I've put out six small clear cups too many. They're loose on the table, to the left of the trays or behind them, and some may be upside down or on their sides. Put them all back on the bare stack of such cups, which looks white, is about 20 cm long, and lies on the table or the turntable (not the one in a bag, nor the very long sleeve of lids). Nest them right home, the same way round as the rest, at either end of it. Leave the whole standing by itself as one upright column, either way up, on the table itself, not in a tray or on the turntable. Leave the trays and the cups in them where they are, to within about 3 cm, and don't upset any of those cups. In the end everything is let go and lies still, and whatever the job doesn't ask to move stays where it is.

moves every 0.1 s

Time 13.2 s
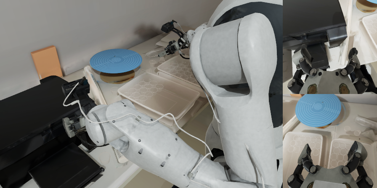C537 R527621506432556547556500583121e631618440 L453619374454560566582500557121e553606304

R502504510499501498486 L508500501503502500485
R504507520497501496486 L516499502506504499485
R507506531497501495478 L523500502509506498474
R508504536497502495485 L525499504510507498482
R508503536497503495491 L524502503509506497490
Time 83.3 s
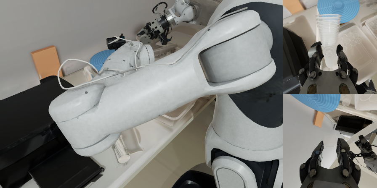C537 R497600495417554485534527410041e628578494 L476615443472562573593499536044e474569321

R498497500490500498504 L492489520510500504490e505515504
R498497497485499497500 L490485529515500506490e507520508
R498497499490500498500 L494490521511500503490
R498496501490500498500 L492493521510500503490
R498496497484499497490 L488488530515500506490
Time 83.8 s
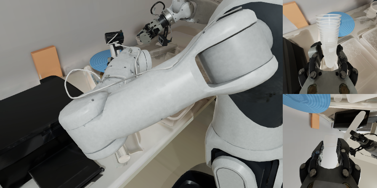C537 R497600493420553471536504407041e625579494 L471610455468542585593499536044e477575324

R497497500489500498504e491508497 L492493522510500504490
R498497501e494509496 L492499522510500503490
R499498499 L489496529514500505490
R500499500500500500490 L492501521510500504490
L493504518508500503490
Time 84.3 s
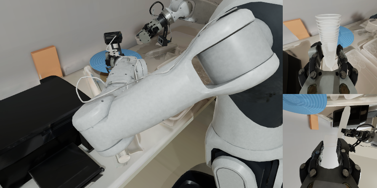C537 R497600493421553469536498407041e623581494 L467609466466523591594499535044e480582331

R500498499500499501504 L492505519509500503490
R499498499 L493506517509500503490e513519514
L494506513507500503490e512516511
R500499500500500500490 L496504509505500501490
R500499500500500500504e497507496 L497503507504500501490
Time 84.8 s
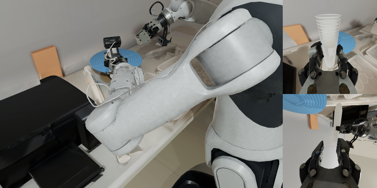C537 R497600493421552468536498407041e622581493 L464612473465510593594499535044e484589336

Re497508496 L498502507504500502490
R499498499 L499503506503500501490
R500499500501500500490 L499503505503500501490
L499502505503500501490
R500498499500500500504 L499502505503500501490
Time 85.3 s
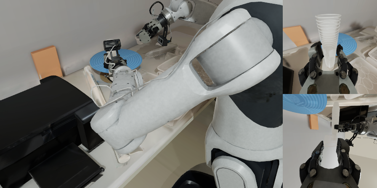C537 R497600493421553469536498407041e622583492 L464614475465505594594499535044e486591339

L499502505503500501490
L499501504
Re498506497 L500499503
Re498506497 L500497502
L501497502
